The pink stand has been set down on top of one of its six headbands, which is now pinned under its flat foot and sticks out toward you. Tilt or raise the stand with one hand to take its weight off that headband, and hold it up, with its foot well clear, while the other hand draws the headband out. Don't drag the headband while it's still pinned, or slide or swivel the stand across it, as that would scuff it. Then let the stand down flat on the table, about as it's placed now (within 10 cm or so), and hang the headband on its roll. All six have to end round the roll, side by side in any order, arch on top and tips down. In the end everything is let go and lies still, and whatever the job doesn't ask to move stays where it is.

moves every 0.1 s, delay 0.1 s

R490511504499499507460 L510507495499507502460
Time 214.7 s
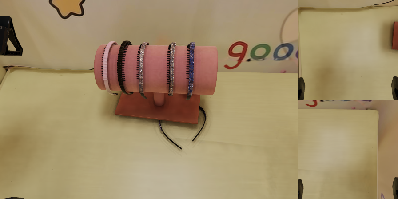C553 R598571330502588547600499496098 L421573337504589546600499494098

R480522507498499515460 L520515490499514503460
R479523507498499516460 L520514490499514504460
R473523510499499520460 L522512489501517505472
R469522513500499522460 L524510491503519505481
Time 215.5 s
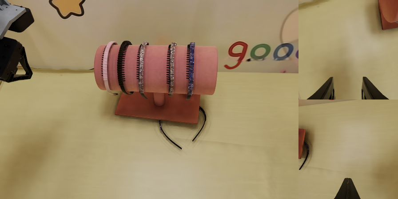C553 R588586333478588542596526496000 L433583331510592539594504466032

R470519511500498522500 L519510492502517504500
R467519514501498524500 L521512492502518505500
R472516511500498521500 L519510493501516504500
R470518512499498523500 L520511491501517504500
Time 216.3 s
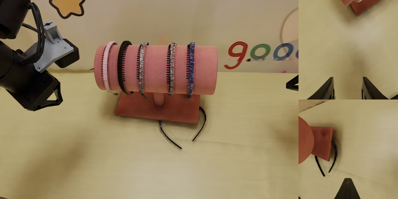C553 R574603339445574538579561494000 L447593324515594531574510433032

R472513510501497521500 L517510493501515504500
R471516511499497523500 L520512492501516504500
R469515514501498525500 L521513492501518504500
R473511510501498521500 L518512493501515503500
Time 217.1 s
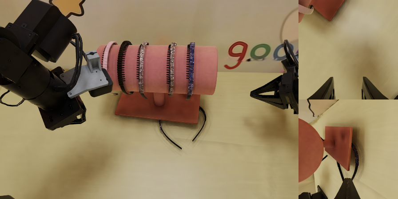C553 R559620344420550534550586490000 L461602318517596523544513411032

R468507515502498525500 L522517495500518505500
R472504512502498521500 L519515495500515504500
R469503513501497523500 L522517495499517504500
R466498517503497524500 L524517495499518504500
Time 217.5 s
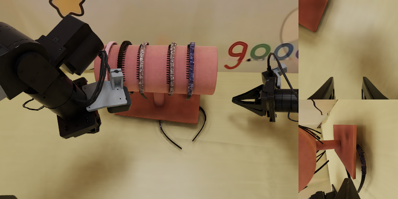C553 R552626346413537533535593487000 L467606316517597519530514406032

R471496513504497521500 L520514496499515503500
R481491507504497514500 L523517495499518504500
R493480507507498509500 L525518496499519504500
R497479505508498505500 L531523496499523506500
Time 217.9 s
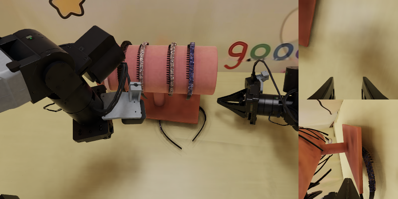C553 R544630349408523532520597485000 L474611315516598515513513402032

R498487501505498503500 L534524496498525506500
R498492499503498502500 L534522500499525505500
R498494498502498502500 L536519503499525504500
R499495498 L538515507500526503500
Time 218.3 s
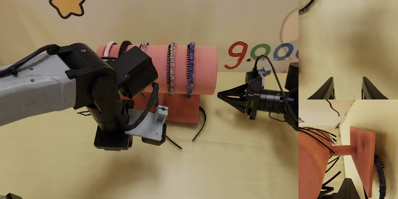C553 R544627350408520533517598490000 L483621313510599508488509401032

R499497498 L539515509500526503500
R499499498 L538516510499527504500
L537517510499527504500
L534516509498526504500
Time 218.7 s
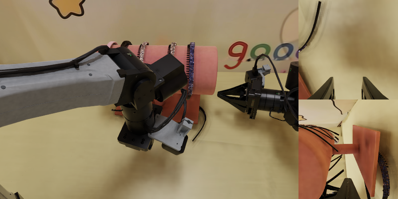C553 R544626350407518532516598491000 L495627316507600504463506407032

L529514506498523504500
L523511505498520504500
L514506501498514503500
L510505500498512503500
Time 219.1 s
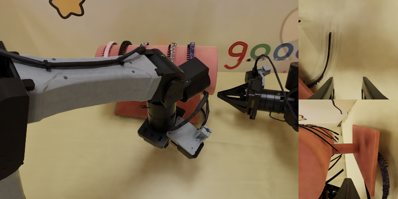C553 R544626350407518532516598491000 L505632319504600502444504417032

L508504499498511503500
L509505499498510504500
L508506497497509504500
L506506496497508504500
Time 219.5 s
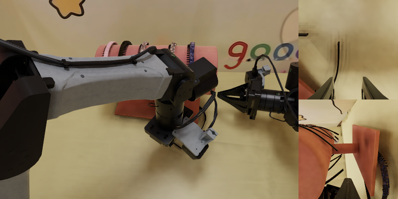C553 R544626350407518532516598491000 L509634321504600502436504423032

L504506496497507504500
L504505497497507504500
L504505497497507504500
L502504496497505504500
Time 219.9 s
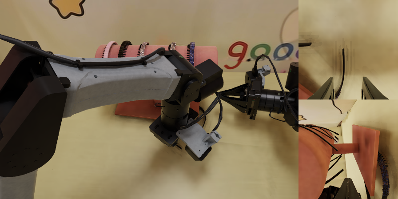C553 R544626350407518532516598491000 L511635321503600501432503427032

L499503494497504504500
L497501494497502504500
L497501494497502503500
L498501495498502503500
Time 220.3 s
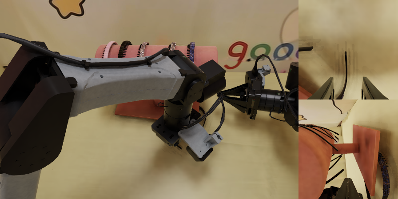C553 R544625350407518532516598491000 L512636321502600501430502428032

L498502495498501503500
L498501495498501502500
L498501496
L498500498
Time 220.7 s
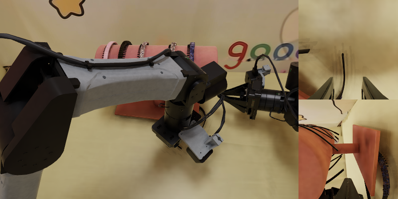C553 R544625350407518532516598491000 L512636320500600500429500429032

hold
hold
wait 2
R493500503
R484500506
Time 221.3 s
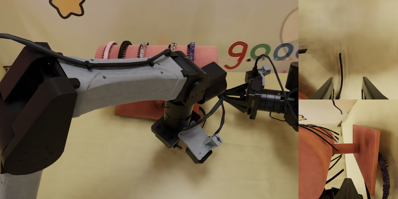C553 R544626350407518532516598491000 L511636320499600500429499429032

R477500509
R474500511
R478499514
R481498515
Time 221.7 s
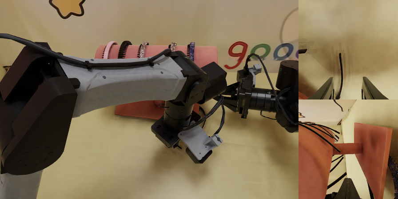C553 R537625350407519531517598491000 L511636320499600499429499429032

R488496513
R494494510
R496493508
R495490506
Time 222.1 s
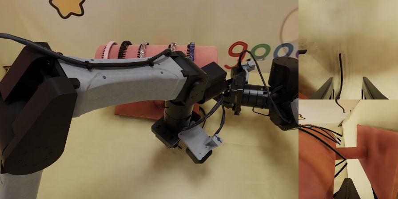C553 R533624352407519532517598491000 L511636320499600499429499429032

R493486505 L501506503
R492483505 L502512505
R493485505 L502513505
R493485506 L501516504
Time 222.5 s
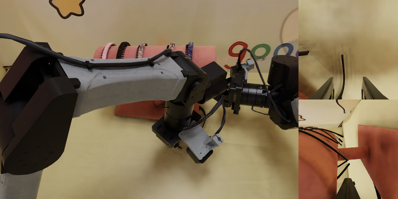C553 R532622352407520532517598489000 L512637320500600500429500430032

R493484506 L499517503
R492481506503499501500 L498517503
R492480506504499501500 L498514503
R492478507505499502500 L498514503
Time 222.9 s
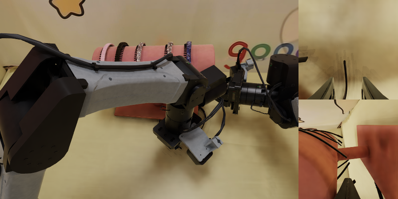C553 R532622352408521533518597486000 L513640321501600500428500430032

R492478506505498502500 L498515503
R491476506506498502500 L497516502
R490475506507498502500 L497514502
R491476506507498502500 L498511502
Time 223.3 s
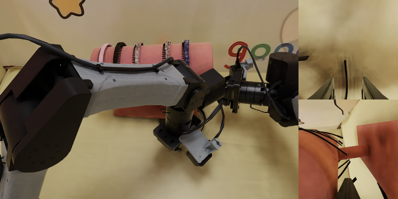C553 R531621352408522533518597484000 L513642321500600500428500430032

R493478506507498502500 L498508503
R494479506507498502500 L498507502
R494480506507498502500 L497506502
R494479506507497503500 L497506502
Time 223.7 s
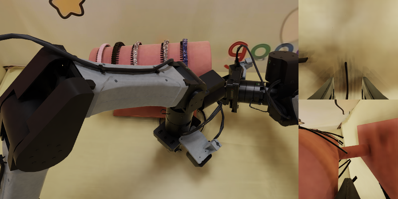C553 R531620352408523533518597484000 L513643321501600500428500430032

R495481505507498502500 L497506501
R496486503506498502500 L498504500
R498491500504498502500
R498496500502498501500
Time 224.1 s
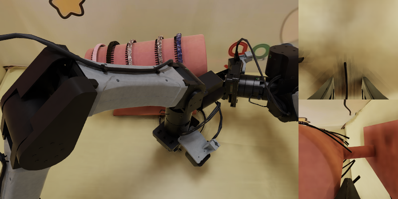C553 R529616354408520533517598489000 L512644322500600499429499430032

R499498500
hold
hold
R501502500
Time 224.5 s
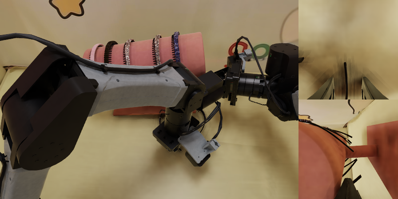C553 R529615354407518532516598491000 L512644322500600499429499430032

R501502500
R501502500
R501502500
R501502500
R501502500
R501502500
R501502500 L500501500500500501467
R500502500 L500501500500500501467
R500502500 L498501499499500501487
R500502500 L498501500
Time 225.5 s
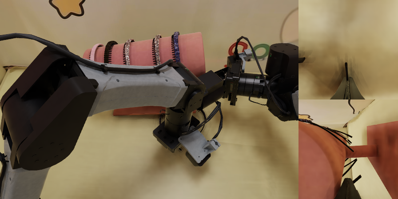C553 R529615354407518532516598491000 L512644322500600500429500430002

L498501499
R500502500
R500502500
hold
R500502500
R500502499
L499500491499497501498
L498499483499494501498
L500499471499486501498
L501499459499480501498
L504498452499476501498
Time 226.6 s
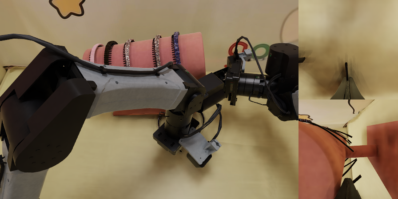C553 R529615354407519532516598491000 L512644319500600500434500425002

L507498452499472500498
L509498459499470498498
L510497464499468498498
L512497469499468497498
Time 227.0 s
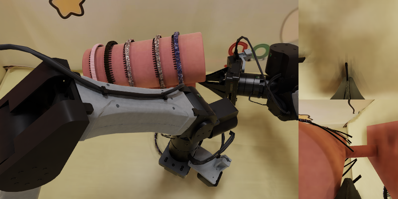C553 R529615354407519532516598491000 L514644305497600501456500410002

L514497472499468497498
L500500500500500500498
L500500500500500500498
L499500505500507500498
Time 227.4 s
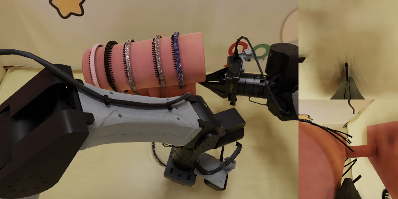C553 R529615354407519532516598491000 L514644303496600501463499407002

L500500504
L500500503
L500500503
L500500503
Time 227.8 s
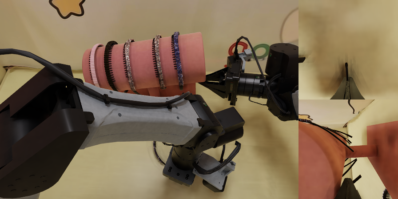C553 R529615354407519532516598491000 L514644303496600501459499409002

L504495499500493498498
L508491494500485496498
L512490492500478496498
L516489491500474496498
